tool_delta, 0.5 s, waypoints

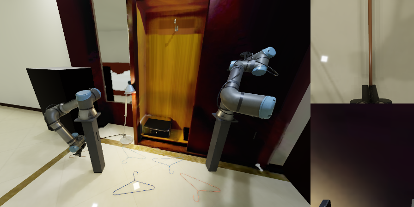R 724 77 1114, -20 46 87, 98 7 19, 87. L -910 1118 1072, 1 100 0, 10 0 -99, 3. Camera 1168, 1 35 93, 100 -2 0

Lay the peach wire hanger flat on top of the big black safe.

L490491449503499498497
